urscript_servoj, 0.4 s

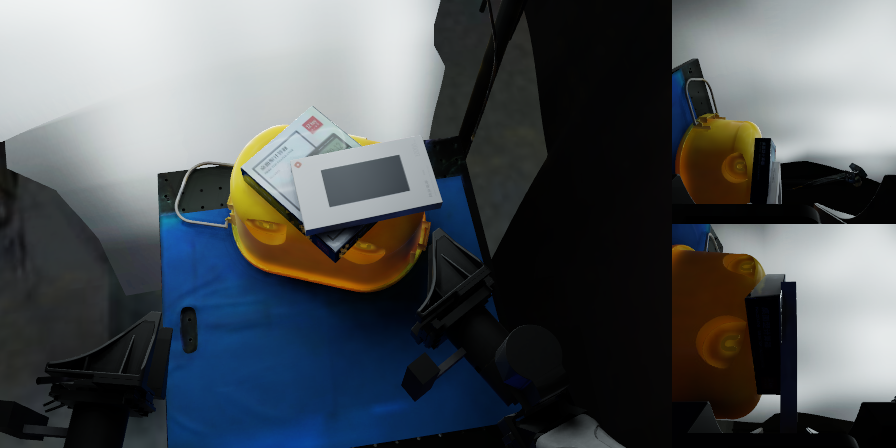R joints 18 97 37 57 -12 -90, 456 -113 182, 87 50 -4, 4 1 100, 37. L joints 14 76 28 45 26 -88, 387 226 215, 98 -22 -4, 4 -2 100, 53. Camera 170 59 929, 40 -6 -91, -14 -99 0
servoj([0.3130, 1.6894, 0.6512, 0.9946, -0.2109, -1.5672]) # right
rq_move(127) # right
servoj([0.2367, 1.3183, 0.4843, 0.7880, 0.4524, -1.5426]) # left
rq_move(73) # left

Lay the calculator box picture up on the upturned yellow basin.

servoj([0.2809, 1.5544, 0.5614, 0.9714, -0.2499, -1.5683]) # right
rq_move(129) # right
